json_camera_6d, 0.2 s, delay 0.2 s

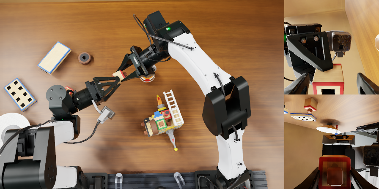R -64 -63 776, -80 49 35, 48 87 -13, 31. L -85 -39 781, 88 -45 17, -8 20 98, 55. Camera 903, 0 -31 -95
{"right": {"position": [-0.064, -0.063, 0.776], "rotation": [0.367, -0.058, 0.928, 0.478, 0.868, -0.135], "gripper": 0.031}, "left": {"position": [-0.085, -0.039, 0.781], "rotation": [0.470, 0.871, -0.144, -0.082, 0.205, 0.975], "gripper": 0.055}}

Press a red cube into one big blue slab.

{"right": {"position": [-0.064, -0.063, 0.776], "rotation": [0.367, -0.058, 0.928, 0.478, 0.868, -0.135], "gripper": 0.020}, "left": {"position": [-0.084, -0.051, 0.779], "rotation": [0.479, 0.867, -0.136, -0.076, 0.195, 0.978], "gripper": 0.055}}
